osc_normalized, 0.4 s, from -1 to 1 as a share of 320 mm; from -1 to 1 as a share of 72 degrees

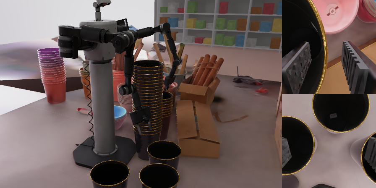R 489 -336 489, 38 -20 -90, -46 -89 0, 80. L 385 569 468, -31 8 -95, 26 96 0, 33. Camera 953 -1671 1252, -33 88 -34, 94 35 0

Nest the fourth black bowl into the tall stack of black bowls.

[0.000, 0.000, 0.000, 0.000, 0.000, 0.000, -1.00, 0.001, 0.001, -0.050, 0.000, 0.000, 0.000, 0.19]
